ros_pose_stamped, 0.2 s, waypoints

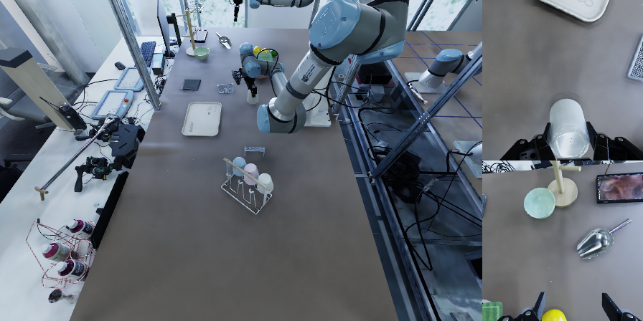R 496 -766 245, 15 7 -99, -3 -100 -7, 88. L 359 -75 87, -12 -8 -99, 39 -92 3, 62. Camera 376 1125 1004, 3 -58 -81, -100 -4 -1
right_pose: {position: {x: 0.4955, y: -0.7660, z: 0.2450}, orientation: {x: -0.996, y: 0.015, z: -0.074, w: 0.036}}
right_gripper: {position: 0.0876}
left_pose: {position: {x: 0.3585, y: -0.0751, z: 0.0874}, orientation: {x: 0.978, y: 0.196, z: -0.069, w: 0.029}}
left_gripper: {position: 0.0625}

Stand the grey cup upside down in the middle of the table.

left_pose: {position: {x: 0.3432, y: -0.0945, z: 0.0862}, orientation: {x: 0.977, y: 0.199, z: -0.073, w: 0.032}}
left_gripper: {position: 0.0221}
